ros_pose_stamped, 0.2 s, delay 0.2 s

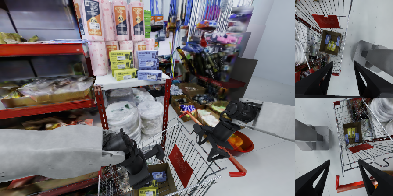R 487 -180 -196, 0 38 -93, 100 0 0, 77. L 412 66 -241, 13 -37 -92, -95 -32 0, 58. Base. Camera 148 61 223, 89 0 -45, -1 -100 0
right_pose: {position: {x: 0.4870, y: -0.1802, z: -0.1956}, orientation: {x: -0.693, y: -0.694, z: -0.136, w: 0.136}}
right_gripper: {position: 0.0775}
left_pose: {position: {x: 0.4120, y: 0.0660, z: -0.2410}, orientation: {x: 0.796, y: -0.571, z: 0.164, w: 0.116}}
left_gripper: {position: 0.0576}
base: {forward: 0.0000, left: 0.0000, turn_left: 0.000}

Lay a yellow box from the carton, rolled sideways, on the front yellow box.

right_pose: {position: {x: 0.4869, y: -0.1801, z: -0.1956}, orientation: {x: -0.693, y: -0.694, z: -0.137, w: 0.136}}
right_gripper: {position: 0.0784}
left_pose: {position: {x: 0.4121, y: 0.0659, z: -0.2408}, orientation: {x: 0.796, y: -0.571, z: 0.165, w: 0.117}}
left_gripper: {position: 0.0597}
base: {forward: 0.0163, left: 0.0097, turn_left: -0.017}
